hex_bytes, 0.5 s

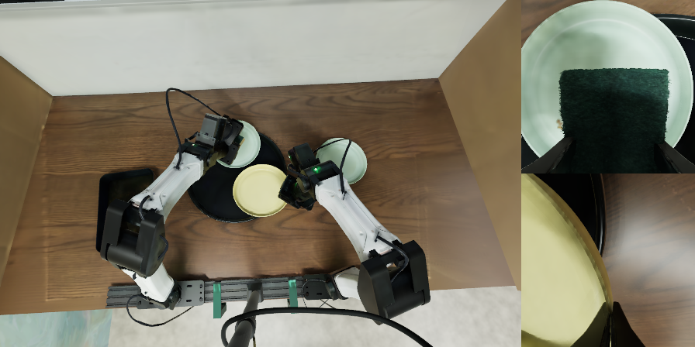R 81 767 182, -28 96 -2, 86 24 -44, 3. L -107 770 369, 23 84 50, 87 6 -49, 42. Camera 872, -1 94 33, 100 1 0

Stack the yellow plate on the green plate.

CAFC9366782D8A683EFFF800800800800800800FFF
